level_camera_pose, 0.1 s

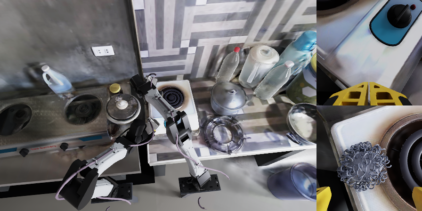R -60 826 602, 19 79 58, 96 -2 -29, 87. L -55 866 383, 49 64 59, 67 15 -72, 0. Camera 978, -2 85 53, 100 3 0
R485707400519579558596498471087 L486716346549564559567515428000

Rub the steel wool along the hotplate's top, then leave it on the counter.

R484705401520578560596498471086 L487717345549563559567515428000
